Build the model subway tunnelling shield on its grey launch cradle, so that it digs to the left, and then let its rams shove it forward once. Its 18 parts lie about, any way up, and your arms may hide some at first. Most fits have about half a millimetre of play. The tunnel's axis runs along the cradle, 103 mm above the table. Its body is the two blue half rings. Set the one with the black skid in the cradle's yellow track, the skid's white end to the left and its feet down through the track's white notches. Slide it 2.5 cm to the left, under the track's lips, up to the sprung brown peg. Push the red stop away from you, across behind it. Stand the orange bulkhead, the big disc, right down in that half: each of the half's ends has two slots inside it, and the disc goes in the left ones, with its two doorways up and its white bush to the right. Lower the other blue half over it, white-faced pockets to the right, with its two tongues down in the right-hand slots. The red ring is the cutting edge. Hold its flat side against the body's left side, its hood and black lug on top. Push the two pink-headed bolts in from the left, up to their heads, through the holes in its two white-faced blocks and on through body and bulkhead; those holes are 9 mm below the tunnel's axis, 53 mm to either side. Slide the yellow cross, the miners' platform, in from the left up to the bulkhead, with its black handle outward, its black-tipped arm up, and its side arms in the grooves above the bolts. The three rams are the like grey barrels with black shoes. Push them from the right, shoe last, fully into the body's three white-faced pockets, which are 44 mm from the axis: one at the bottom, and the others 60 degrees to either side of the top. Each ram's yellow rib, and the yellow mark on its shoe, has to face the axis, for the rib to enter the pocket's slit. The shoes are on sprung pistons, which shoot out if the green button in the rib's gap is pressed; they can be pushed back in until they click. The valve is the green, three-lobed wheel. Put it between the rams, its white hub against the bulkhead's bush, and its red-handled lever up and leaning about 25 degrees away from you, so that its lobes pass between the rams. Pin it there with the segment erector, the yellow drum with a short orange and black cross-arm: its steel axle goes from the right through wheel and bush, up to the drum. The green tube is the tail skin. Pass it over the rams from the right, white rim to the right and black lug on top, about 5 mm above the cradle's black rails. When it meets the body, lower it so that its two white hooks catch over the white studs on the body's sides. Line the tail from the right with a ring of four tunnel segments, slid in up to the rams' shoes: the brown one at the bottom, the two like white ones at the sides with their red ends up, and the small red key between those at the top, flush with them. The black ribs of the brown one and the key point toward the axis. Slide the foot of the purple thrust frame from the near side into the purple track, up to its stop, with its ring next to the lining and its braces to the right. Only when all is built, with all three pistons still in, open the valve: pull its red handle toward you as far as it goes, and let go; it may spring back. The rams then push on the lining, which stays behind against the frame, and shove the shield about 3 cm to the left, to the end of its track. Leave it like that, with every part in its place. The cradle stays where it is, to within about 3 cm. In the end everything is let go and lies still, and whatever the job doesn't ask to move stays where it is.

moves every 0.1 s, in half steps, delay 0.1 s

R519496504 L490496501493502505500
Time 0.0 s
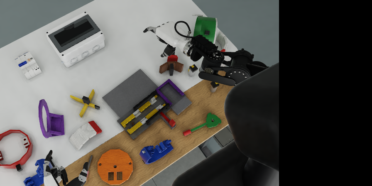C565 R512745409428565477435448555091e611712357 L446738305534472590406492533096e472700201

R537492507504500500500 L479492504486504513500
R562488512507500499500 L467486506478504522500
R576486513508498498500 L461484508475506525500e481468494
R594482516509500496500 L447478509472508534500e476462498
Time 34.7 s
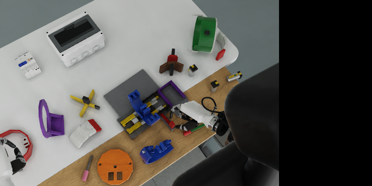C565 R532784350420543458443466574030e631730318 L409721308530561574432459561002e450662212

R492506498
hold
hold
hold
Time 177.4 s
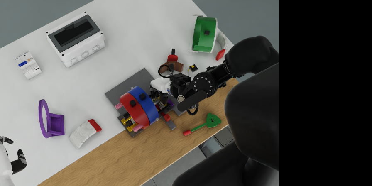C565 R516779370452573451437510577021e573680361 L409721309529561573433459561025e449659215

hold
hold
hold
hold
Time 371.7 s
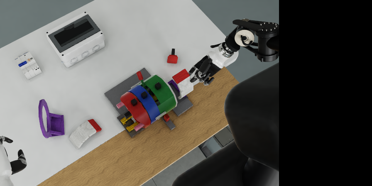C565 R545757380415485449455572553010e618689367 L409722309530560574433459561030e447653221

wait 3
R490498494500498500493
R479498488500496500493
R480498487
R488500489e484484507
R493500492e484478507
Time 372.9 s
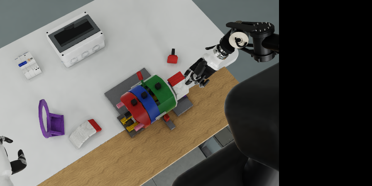C565 R541757378416485448455572553010e614686368 L409722309530560574433459561030e447653221

R497498496e489488503
hold
hold
hold
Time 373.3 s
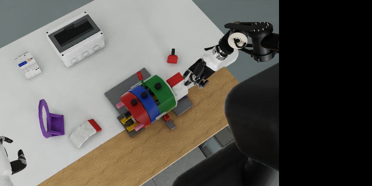C565 R540757377416485448455572552010e613685369 L409722309530560574433459561030e447653221

hold
R495500497
R491500492499500502494
R488500489
R488500489498498503494
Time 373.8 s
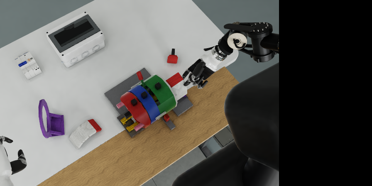C565 R539757377416485448454572553010e612685369 L409722309530560574433459561030e447653221

R488500489e480488503
R487502490e479486504
R492500493
R495498497
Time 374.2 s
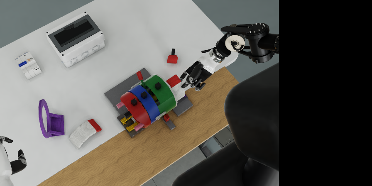C565 R537757375416483448453572552010e610683369 L409722309530560574433459561030e447653221

hold
hold
R494500494
R487500490499500502494
R483500486
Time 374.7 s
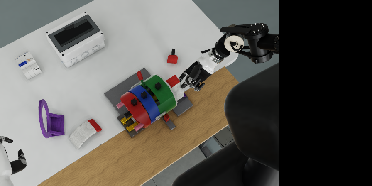C565 R536757374417483448453572552010e610683369 L409722309530560574433459561030e447653221

R483500486
R483500486
R484498488499502502494e483488502
R482498487e483488502
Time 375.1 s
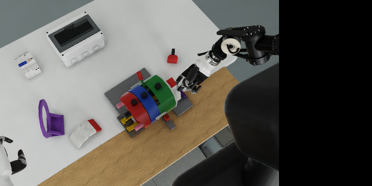C565 R533757372416482448453572552010e608683369 L409722309530560574433459561030e447653221

R485500487
R489498491
R496498495
R497498498
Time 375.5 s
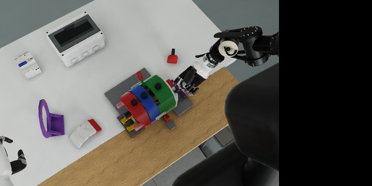C565 R531757370416482449453572552010e607682370 L409722309530560574433459561030e447653221

hold
hold
R497498496
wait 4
R499500497503500504494
R502502497506500506494
R505504496506500506494
R505504496506500506494
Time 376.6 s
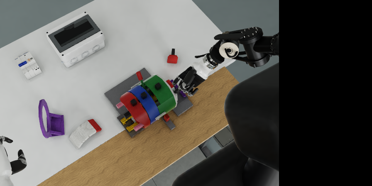C565 R531757370417481448451569554010e607682370 L409722309530560574433459561030e447653221

R505506496507500504494
R507506495507500504494
R507506495507500504494
R507506495505500503494
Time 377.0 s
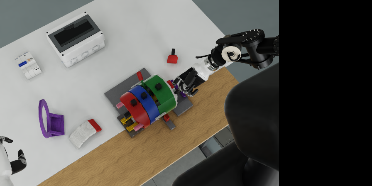C565 R531758369417481447449564557010e609681370 L409722309530560574433459561030e447653221

R507506495505498503494
R508508493507498504494
R508508493507500504494
R508508493507500504494
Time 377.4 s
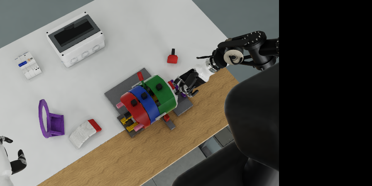C565 R531758369418480446447560560010e611681370 L409722309530560574433459561030e447653221

R508508493507500504494
R508508493507500504494
R508508493505498503494
R508508493505498503494
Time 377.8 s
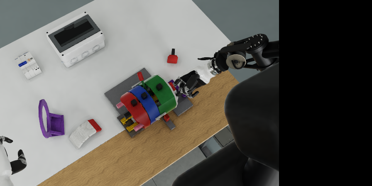C565 R532759368419480446445555563010e613681369 L409722309530560574433459561030e447653221

R508508493507500504494
R511508492507500504494
R510508494
R507506495
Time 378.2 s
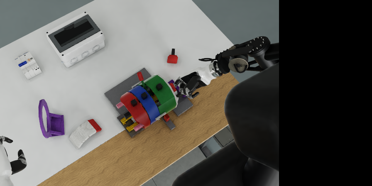C565 R533759367419480445443550565010e614682369 L409722309530560574433459561030e447653221

R505504496
R504504497
R505504498
R504504497
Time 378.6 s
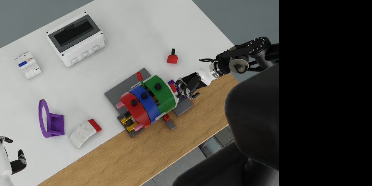C565 R533760367419480445443550565010e615682369 L409722309530560574433459561030e447653221

R503504499
hold
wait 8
R499498502500500500520
R497498501500500500520
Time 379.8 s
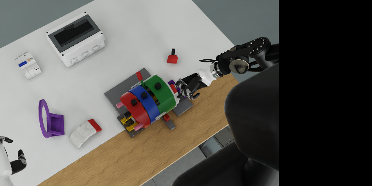C565 R533760367419480444443550565010e615682369 L409722309530560574433459561030e447653221

R497498501500502500513
R499498502500502500505
hold
hold
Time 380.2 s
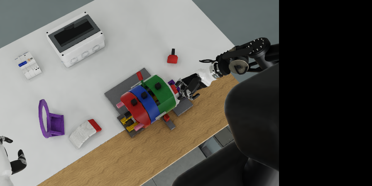C565 R533760366419480445443550565020e615682369 L409722309530560574433459561030e447653221

hold
R515494518 L509516508495504497540
R530492533 L520532513489506491540
R548488554508500498500 L533552523485508485522
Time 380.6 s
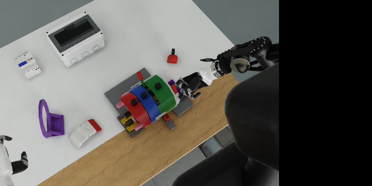C565 R535759368419479445443550565020e616681369 L410724309532562572433462563055e447653223

R559486563514498496500 L542562528484510484505
R565474573533496494500 L553580532488510484500
R567466577552494493500 L560594536490506485500
R560456573563492494500 L574608535493504487500e483574550
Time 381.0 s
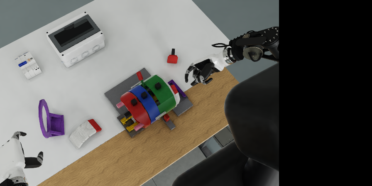C565 R546756380421493439442540571020e622675368 L418737315542564564433475569066e444658230

R554454567567494494500 L583610535498504487500e491590545
R554452563566496493500e567460466 L584626517493502487500
R561452564566498493500e567468462 L579618523492502489500
R564452566566498493500 L550600533492502489500
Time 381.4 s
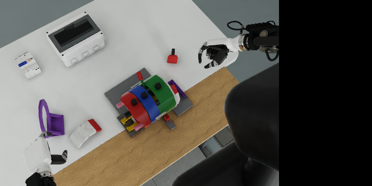C565 R558748394425527440439507579020e634666363 L431757322547562562432480571066e442673240

R563450560564498492500 L522598531489502487500
R560450557564496492500 L499582531490500490500e521572523
R559454554565496491500 L494570531491498491500e523566520
R555460549560496490500 L499570511491496492500
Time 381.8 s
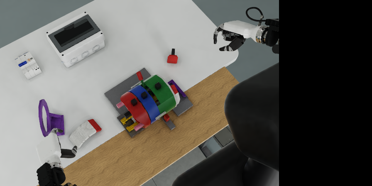C565 R570739406429557458436473572020e644661356 L433774329551563559431489572066e445687247

R551464547556498490500 L510554515494498494500
R546470540549498491500 L513528514
R540476534543498492500 L510510506
R534478526536500493500 L503502502e503510490
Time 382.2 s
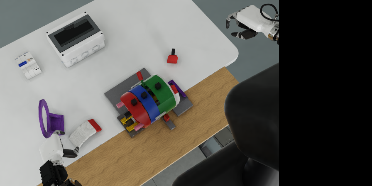C565 R579731415434573483432451554020e648660352 L434783331552563557430494571066e448694251

R529482521531500494500 L502500501e504510489
R516490509515500497500 L500508491
R510502503 L501504494
hold
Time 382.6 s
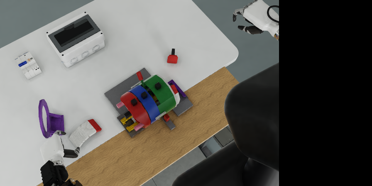C565 R584728419436577496430445545020e649660351 L434783331552563557430494571066e448695250

hold
hold
hold
hold
